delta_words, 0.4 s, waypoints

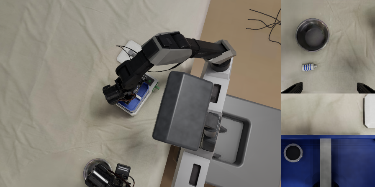R -37 898 163, 1 100 1, 56 -1 83, 10. L -77 801 -170, -7 100 4, 28 -2 96, 67. Camera 1062, 0 98 18, 100 0 0

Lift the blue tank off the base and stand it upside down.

R up 64 away 4 tipnear 5 tipleft 3 close 10 L left 8 up 13 away 24 tipaway 13 tipright 4 close 9
